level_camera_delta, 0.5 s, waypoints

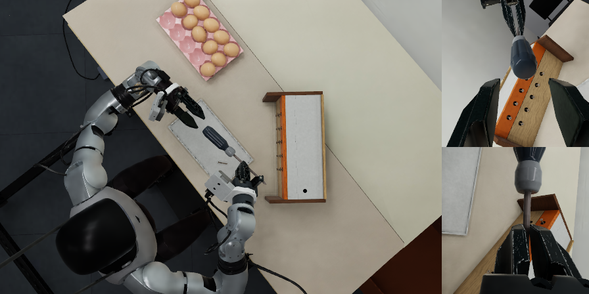R 54 1013 -8, 3 65 76, 51 -66 55, 6. L -57 1019 105, 72 0 -69, -42 80 -43, 41. Camera 1221, 0 100 4, 100 0 0

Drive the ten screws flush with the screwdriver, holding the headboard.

R501497501501500499494 L562497442499499499501
